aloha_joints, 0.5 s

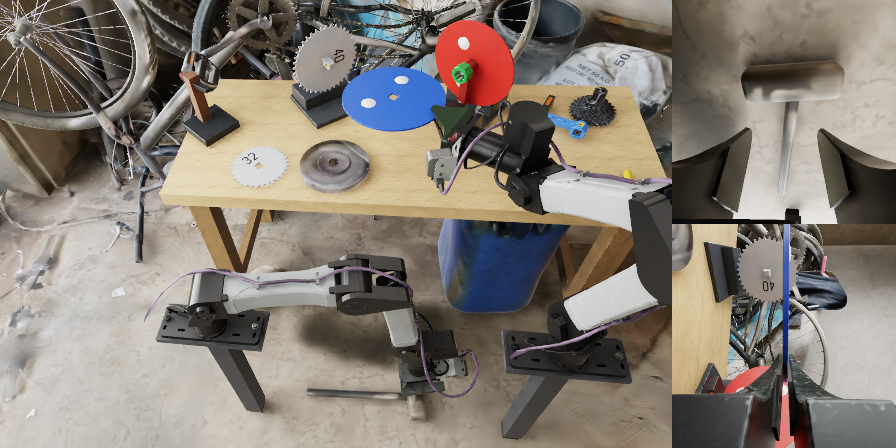R joints 29 73 37 36 -31 -89, 334 -78 734, 50 87 -1, 1 0 100, 4. L joints -80 180 100 4 -1 3, 69 -75 105, 5 -24 -97, -99 -12 -2, 64. Camera -410 -17 1332, 61 12 -78, 12 -99 -6
[-1.404, 3.141, 1.740, 0.077, -0.011, 0.050, 0.74, 0.508, 1.277, 0.641, 0.631, -0.546, -1.561, 0.05]

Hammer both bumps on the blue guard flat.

[-1.407, 3.231, 1.810, 0.024, 0.009, 0.093, 0.75, 0.508, 1.277, 0.641, 0.631, -0.545, -1.561, 0.00]
